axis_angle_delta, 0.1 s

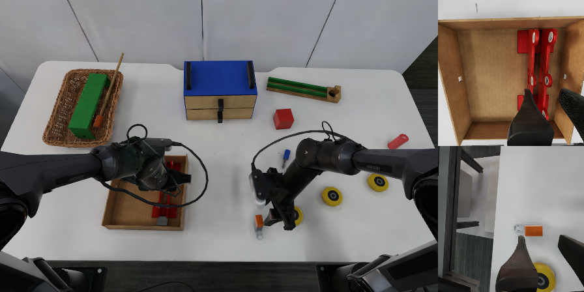R 163 -136 73, -30 31 -90, 95 8 -29, 51. L 238 134 72, 12 -2 -99, -4 -100 1, 42. Camera 0 10 733, 47 -4 -88, -2 -100 3

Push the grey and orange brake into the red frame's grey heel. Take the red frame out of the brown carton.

right position: -0.4 -0.1 -0.3; rotation: 0.03 0.92 0.39 1.4; gripper: 5.1
left position: 0.0 0.0 0.0; gripper: 4.2
